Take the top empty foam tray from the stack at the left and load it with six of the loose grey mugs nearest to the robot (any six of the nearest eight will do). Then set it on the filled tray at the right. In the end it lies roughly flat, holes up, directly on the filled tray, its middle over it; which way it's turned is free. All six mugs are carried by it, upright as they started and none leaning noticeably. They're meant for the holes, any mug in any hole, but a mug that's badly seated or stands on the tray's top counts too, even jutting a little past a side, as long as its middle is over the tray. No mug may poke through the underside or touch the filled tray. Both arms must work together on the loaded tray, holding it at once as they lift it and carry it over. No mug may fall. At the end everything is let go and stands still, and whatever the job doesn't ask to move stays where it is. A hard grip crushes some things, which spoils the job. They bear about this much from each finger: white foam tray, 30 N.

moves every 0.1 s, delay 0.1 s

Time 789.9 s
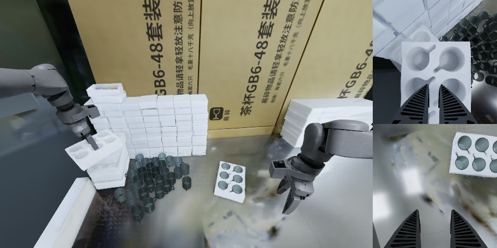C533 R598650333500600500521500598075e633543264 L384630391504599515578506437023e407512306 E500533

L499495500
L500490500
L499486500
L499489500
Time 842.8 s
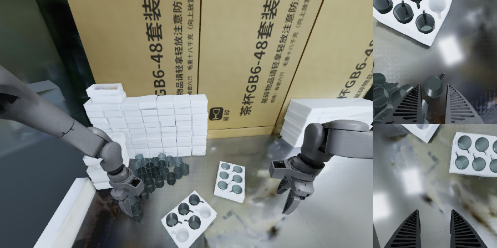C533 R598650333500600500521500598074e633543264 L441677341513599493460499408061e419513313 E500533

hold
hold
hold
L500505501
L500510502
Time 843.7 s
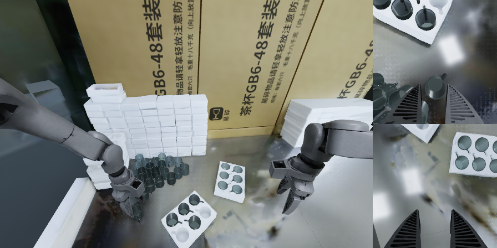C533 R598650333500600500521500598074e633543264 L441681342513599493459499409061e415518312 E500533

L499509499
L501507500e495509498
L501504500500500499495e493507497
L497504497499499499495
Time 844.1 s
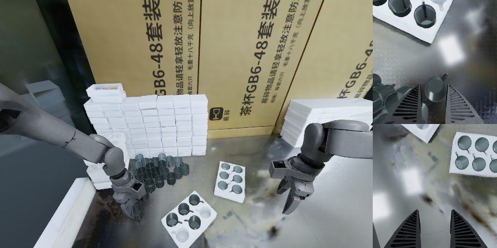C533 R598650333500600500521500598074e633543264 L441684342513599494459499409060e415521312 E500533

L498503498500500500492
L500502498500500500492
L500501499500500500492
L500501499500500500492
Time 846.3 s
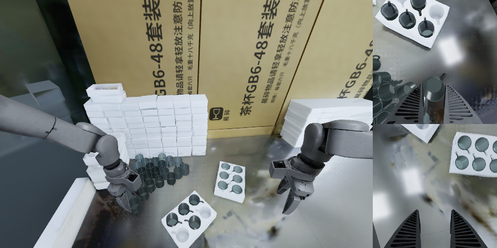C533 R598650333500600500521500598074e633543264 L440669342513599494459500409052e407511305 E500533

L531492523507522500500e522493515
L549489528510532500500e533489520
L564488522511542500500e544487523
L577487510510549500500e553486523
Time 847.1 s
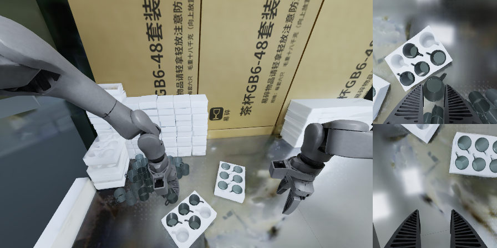C533 R598650333500600500521500598074e633543264 L486662348512599502401512500052e440504317 E500533

L534506439497555508500e568496497
L515507444496550510500e563498492
L503507451496543511500e556500489
L494505463497535511500e546502488
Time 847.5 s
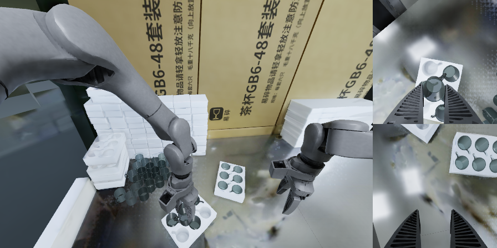C533 R598650333500600500521500598074e633543264 L499664326499600494427504568052e465502316 E500533

L492503475498526509500e534502489
L493502486499516506500e521501493
L497501494499507502500e509501497
L499500497
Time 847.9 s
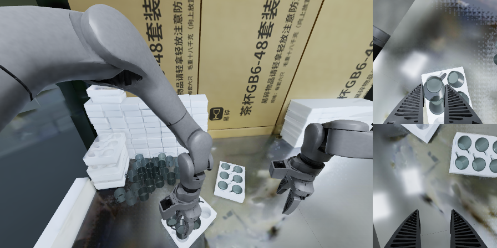C533 R598650333500600500521500598074e633543264 L497666318487599494452499588052e477502312 E500533

hold
L498500499
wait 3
L499503499
L500506499
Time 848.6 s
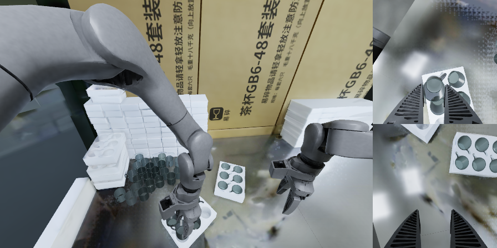C533 R598650333500600500521500598074e633543264 L497666317487599494453499588052e477503312 E500533

L501508499
L501508500e492511507
L501507501e490511508
L500506499
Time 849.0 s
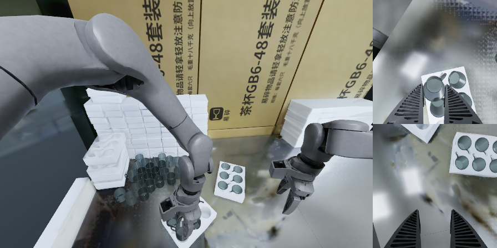C533 R598650333500600500521500598074e633543264 L497668317487599494454499589052e477505313 E500533

L501505500
L501504501
L501504501
L500505501e493509505
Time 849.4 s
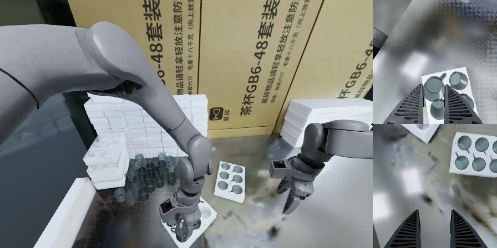C533 R598650333500600500521500598074e633543264 L497670317487599494453500588052e475507315 E500533

L500507501e492510506
L500508499
L501508499
L500509500
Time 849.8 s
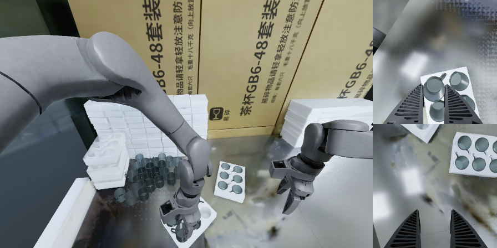C533 R598650333500600500521500598074e633543264 L497672317487599494453499588052e474510316 E500533

L500510500
L502510500
L502509500
L502509500e495512504
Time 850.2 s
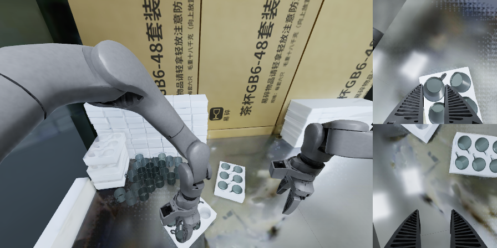C533 R598650333500600500521500598074e633543264 L496676317486599494453499588052e474513316 E500533

L502508500e494511504
L500507499
L500505500
L500504500
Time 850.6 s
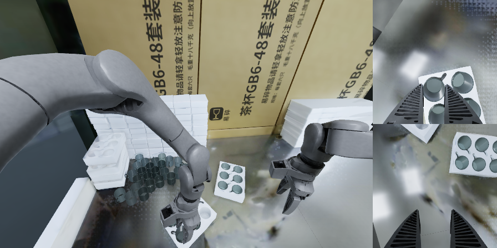C533 R598650333500600500521500598074e633543264 L497678317487599494453499588052e473516317 E500533

L500503500500499500514
L501502500500499500511
L501501500500500500506
hold
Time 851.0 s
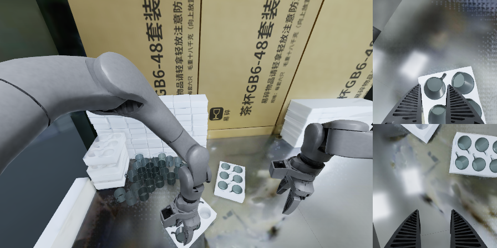C533 R598650333500600500521500598074e633543264 L497679317487599494453499588062e473517317 E500533

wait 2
L500495500
L500489500
L500486501
L500485501
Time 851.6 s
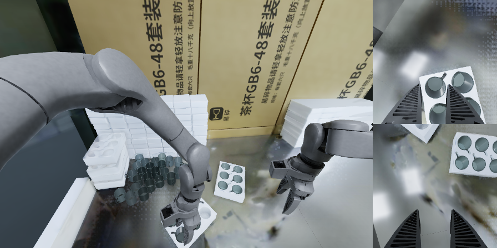C533 R598650333500600500521500598074e633543264 L497677317487599494453500589062e473515317 E500533

L500491501
L499496501
hold
hold
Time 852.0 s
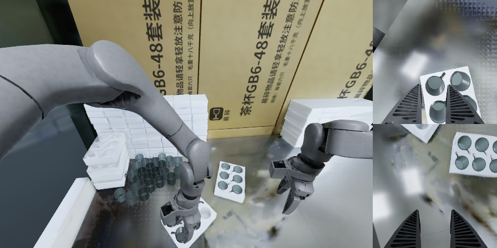C533 R598650333500600500521500598074e633543264 L497674317487599494453499588062e472513317 E500533

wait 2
L500500504501496499500e497500501
L501502516502487497500e486500504
L498503537505475493500e471501508
L489504557508464491500e455500509
L473502574511455490500e444501508
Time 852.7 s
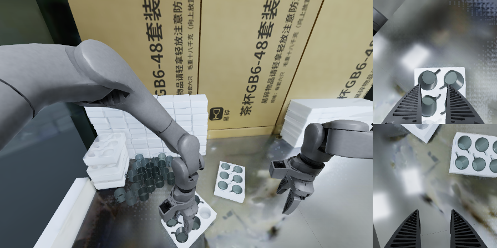C533 R598650333500600500521500598074e633543264 L496675326494600495433499574062e464513319 E500533

L450501586513447491500e436502504
L423499587514443494500e431504498
L396500577514442498500e431506491
L376501556512443500500e434507486
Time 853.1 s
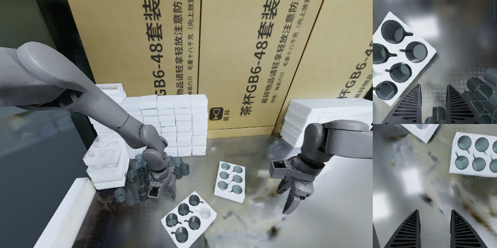C533 R598650333500600500521500598074e633543264 L471675358501599512400500508062e440514320 E500533

L371502531510447502500e441507482
L382502510507455504500e451507481
L406503495504466504500e464507483
L441502493502479503500e478505489
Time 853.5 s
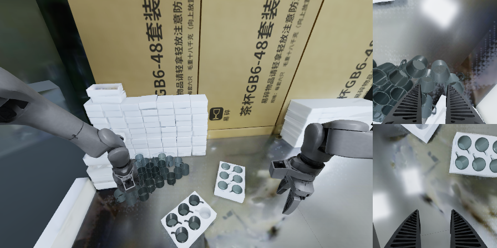C533 R598650333500600500521500598074e633543264 L422676368486597520418499443062e419516314 E500533

L475500498501491502500e491502495
L493500501
hold
hold
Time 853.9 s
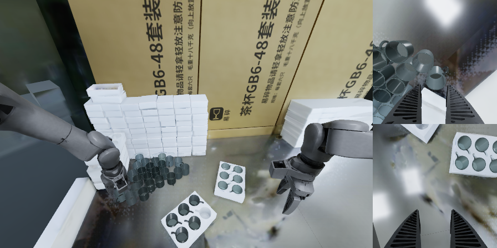C533 R598650333500600500521500598074e633543264 L412676367481596518426498433062e414517311 E500533

hold
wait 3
L499504498500501499500
L498509496
L499512496
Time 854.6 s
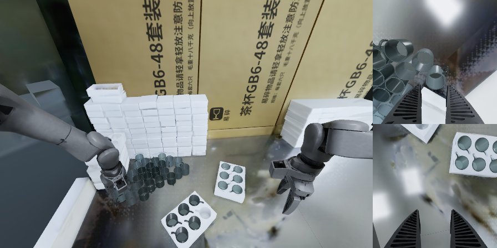C533 R598650333500600500521500598074e633543264 L411677367481596519426499432062e413518311 E500533

L500513498
L501512500e497513499
L502511500e496512499
L498510496
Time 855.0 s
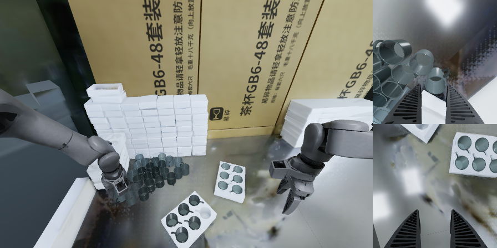C533 R598650333500600500521500598074e633543264 L411681367482596519426500433062e413522311 E500533

L499507497
L501504500500501500495
L502502501501501500495
L503501501501501500492
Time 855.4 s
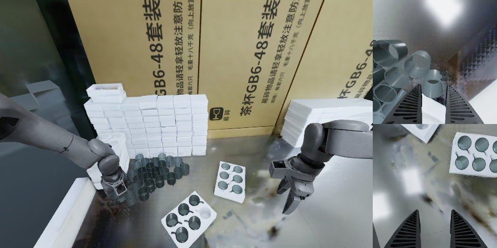C533 R598650333500600500521500598074e633543264 L410684366481596519427499432058e413524311 E500533

L502501500500501500492
L501500500500501500492
L502500500500501500492
L502496500500501500495
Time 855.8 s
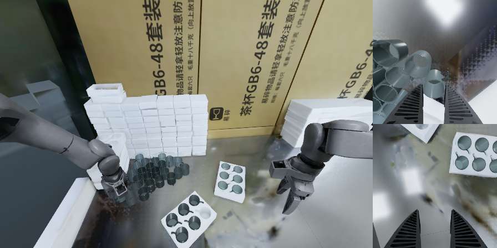C533 R598650333500600500521500598074e633543264 L411684366481596519426499432053e413524311 E500533

L501492500500500500495
L500487501500500500506
L499485501e490491493
L499484501e489491492
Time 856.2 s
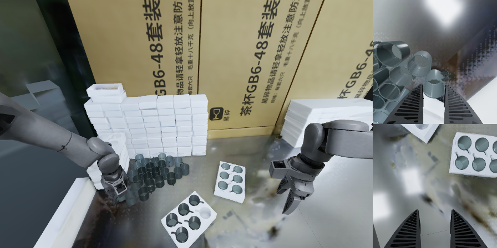C533 R598650333500600500521500598074e633543264 L411680366481596519426499433052e412522310 E500533

L499491500
L499490500
L499487499
L500484501
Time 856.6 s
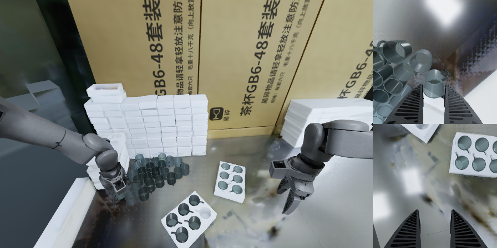C533 R598650333500600500521500598074e633543264 L411676366482596519426499433052e409519308 E500533

L500484501
L500484501
L500484501
L500490501
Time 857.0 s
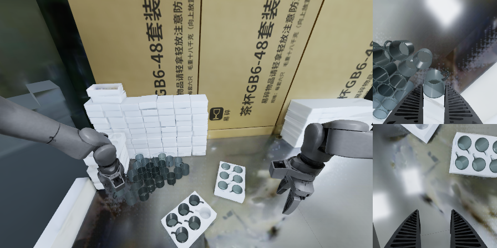C533 R598650333500600500521500598074e633543264 L411670366482596519426499433052e407515306 E500533

L500496501e494501495
Le495503496
L499501497
L499501497
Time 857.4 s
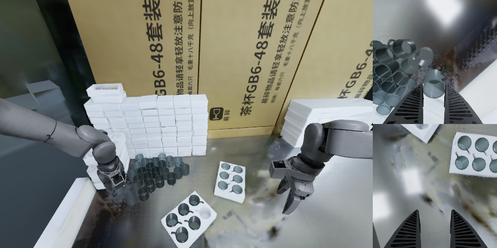C533 R598650333500600500521500598074e633543264 L411668366482596520426500433052e406514305 E500533

L500500498
hold
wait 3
L509499506501504500500e503499503
L535495519502515500500e513497510
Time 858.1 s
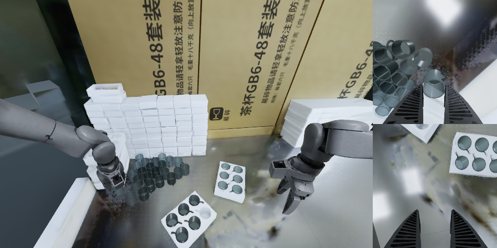C533 R598650333500600500521500598074e633543264 L411668366482596520425499433052e407514306 E500533

L573491531504530499500e527494519
L609490529504544499500e541492525
L636491513503553500500e552492527
L649495487501558501500e561493525
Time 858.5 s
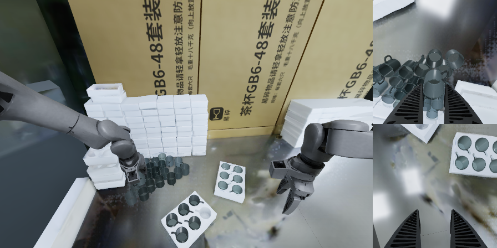C533 R598650333500600500521500598074e633543264 L445663378495595532403503476052e418511312 E500533

L647501458499561502500e566495521
L632505435498560503500e566497515
L608509422497555504500e563499509
L581510422497546505500e555501504
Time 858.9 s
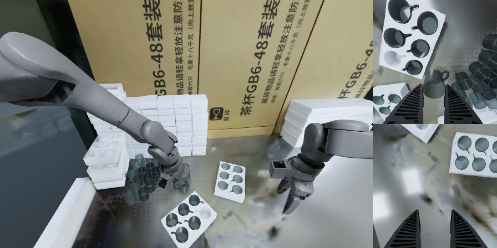C533 R598650333500600500521500598074e633543264 L503662362519595526418501557052e442509319 E500533

L553509435498535505500e543502500
L529507457498521503500e527502499
L511504480499509501500e512501499
L503502494
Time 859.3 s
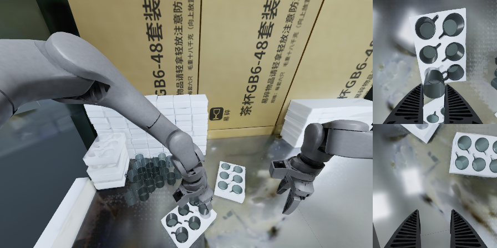C533 R598650333500600500521500598074e633543264 L523665341523596515448499585052e457509320 E500533

L501501498
hold
hold
L503504500499499500500
L504508501
